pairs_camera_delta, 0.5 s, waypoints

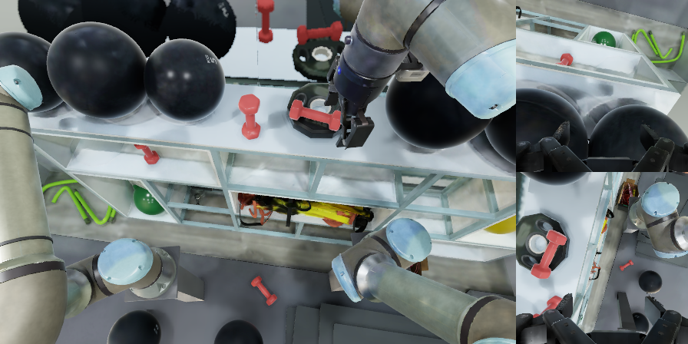R 145 -89 558, -4 39 92, 13 91 -38, 87. L -595 -183 753, 1 -2 100, -100 7 1, 88. Camera 1629, -2 -46 -89

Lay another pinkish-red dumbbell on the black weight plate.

R: position x=-10 y=+51 z=-113 rotation rx=+1.5 ry=-8.5 rz=-16.4 grip=+1
